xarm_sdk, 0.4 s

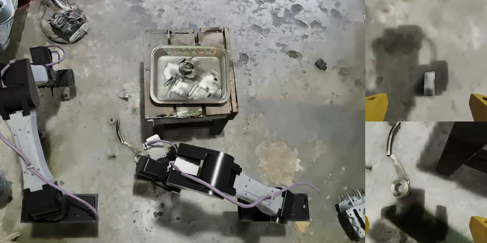R 177 43 -159, 48 26 -84, 45 -89 -1, 94. L 486 431 -210, 35 10 -93, 15 -99 -5, 75. Camera 1 5 976, 26 -5 -96, 0 -100 5
right.set_servo_cartesian([177.3, 42.9, -158.7, -179.2, -33.3, 26.5])
right.set_gripper_position(849)
left.set_servo_cartesian([485.9, 430.8, -209.8, -177.2, -21.0, 7.7])
left.set_gripper_position(678)

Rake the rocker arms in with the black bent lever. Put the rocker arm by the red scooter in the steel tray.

right.set_servo_cartesian([180.5, 87.1, -208.0, -179.8, -33.3, 31.4])
right.set_gripper_position(850)
left.set_servo_cartesian([467.5, 427.8, -227.9, -179.6, -17.6, 8.4])
left.set_gripper_position(683)
